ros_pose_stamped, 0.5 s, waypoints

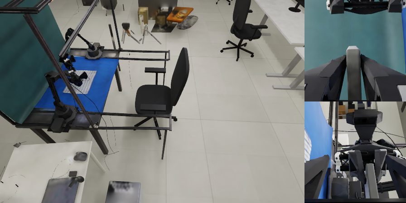R 65 -42 151, -85 53 2, 3 2 100, 66. L 48 62 172, 70 -72 0, -1 -1 -100, 14. Camera -878 1291 1326, 4 -62 -78, -100 -7 0
right_pose: {position: {x: 0.0646, y: -0.0422, z: 0.1513}, orientation: {x: 0.327, y: -0.620, z: -0.617, w: 0.358}}
right_gripper: {position: 0.0664}
left_pose: {position: {x: 0.0477, y: 0.0617, z: 0.1721}, orientation: {x: -0.271, y: 0.655, z: -0.656, w: 0.260}}
left_gripper: {position: 0.0138}

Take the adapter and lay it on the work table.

right_pose: {position: {x: 0.0636, y: -0.0390, z: 0.1561}, orientation: {x: 0.348, y: -0.615, z: -0.616, w: 0.348}}
left_pose: {position: {x: -0.0176, y: 0.0328, z: 0.1570}, orientation: {x: -0.209, y: 0.679, z: -0.672, w: 0.208}}
left_gripper: {position: 0.0000}
